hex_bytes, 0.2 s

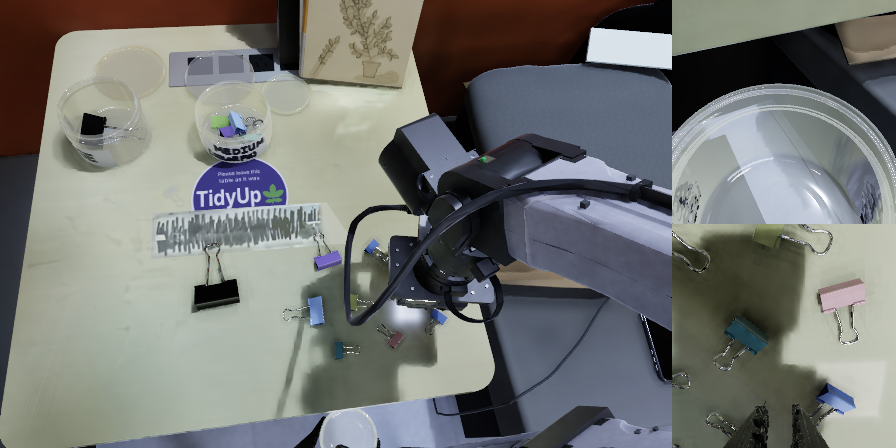R 136 523 157, 0 100 -1, 100 0 -5, 14. L 60 644 7, 36 38 85, 93 -7 -36, 71. Camera 566, 6 90 42, 100 -7 0

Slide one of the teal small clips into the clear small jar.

800800800800800800DCE8038067FD7FF7F880B4FB
